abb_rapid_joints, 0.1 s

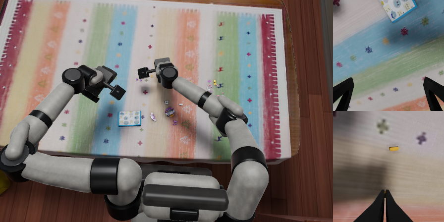R joints -44 -3 -62 -66 -36 40 -64, 528 82 40, 19 8 -98, 95 23 20, 2. L joints -60 82 -64 -112 -11 -7 -70, 388 306 184, 0 0 -100, -88 48 0, 89. Camera -4 39 1221, 29 1 -96, 5 -100 0
T_ROB_R: MoveAbsJ [-44.2,-3.3,-61.6,-65.7,-35.9,40.2,-63.8], vmax, fine, tool0;
T_ROB_R: g_MoveTo 2.1;
T_ROB_L: MoveAbsJ [-60.2,82.1,-63.5,-111.9,-11.0,-7.3,-70.0], vmax, fine, tool0;
T_ROB_L: g_MoveTo 88.6;

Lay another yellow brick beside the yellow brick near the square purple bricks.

T_ROB_R: MoveAbsJ [-41.9,-11.9,-58.8,-54.6,-40.7,34.6,-59.9], vmax, fine, tool0;
T_ROB_R: g_MoveTo 0.0;
T_ROB_L: g_MoveTo 90.0;
